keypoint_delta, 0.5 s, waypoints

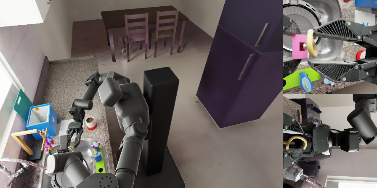R -415 902 509, 8 1 -100, -100 0 -8, 34. L -407 991 484, -9 86 50, 98 0 17, 47. Camera 1164, 0 69 73, 100 0 0

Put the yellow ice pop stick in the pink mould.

R499499496470506497538505502 L500500500455500492545500508
